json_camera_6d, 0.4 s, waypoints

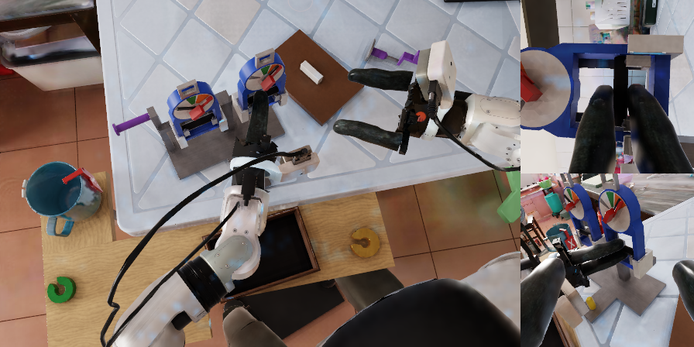R 112 -90 504, -95 -23 22, 31 -83 46, 74. L 4 -103 572, 14 -96 24, -1 25 97, 9. Camera 680, 0 -25 -97
{"right": {"position": [0.112, -0.090, 0.504], "rotation": [-0.073, -0.506, -0.859, 0.308, -0.831, 0.463], "gripper": 0.074}, "left": {"position": [0.004, -0.103, 0.572], "rotation": [0.990, 0.136, -0.028, -0.006, 0.246, 0.969], "gripper": 0.009}}

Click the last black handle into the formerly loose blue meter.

{"right": {"position": [0.112, -0.090, 0.504], "rotation": [-0.068, -0.503, -0.862, 0.308, -0.832, 0.462], "gripper": 0.075}, "left": {"position": [0.001, -0.103, 0.571], "rotation": [0.991, 0.129, -0.024, -0.015, 0.294, 0.956], "gripper": 0.000}}
